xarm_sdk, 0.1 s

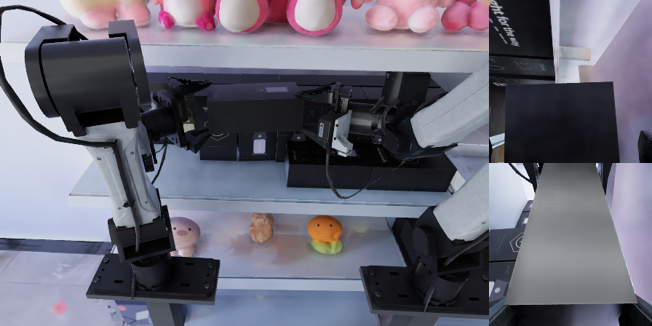R 261 -20 203, 31 95 -6, 8 3 100, 65. L 280 170 197, 64 -77 2, 6 7 100, 98. Camera -315 60 499, 80 4 -59, 6 -100 0
right.set_servo_cartesian([260.8, -20.3, 202.6, 93.3, -4.0, 161.9])
right.set_gripper_position(563)
left.set_servo_cartesian([280.4, 169.6, 196.9, 88.9, 5.5, 39.5])
left.set_gripper_position(845)

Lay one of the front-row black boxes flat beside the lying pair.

right.set_servo_cartesian([259.0, -19.9, 211.0, 92.2, -3.2, 162.9])
right.set_gripper_position(433)
left.set_servo_cartesian([283.7, 192.6, 188.6, 89.6, 6.7, 44.3])
left.set_gripper_position(850)
